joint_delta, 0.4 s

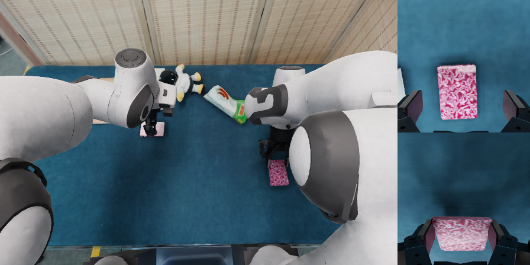R joints 6 19 -13 -136 -1 119 -50, 331 -311 44, -60 -1 -80, -1 -100 3, 53. L joints -2 12 -14 -135 4 146 32, 486 101 99, -1 0 -100, -99 12 1, 78. Camera 114 -30 875, 38 -2 -92, -6 -100 0

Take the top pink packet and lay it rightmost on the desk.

R495518505499510514482490 L487535517518519518436501
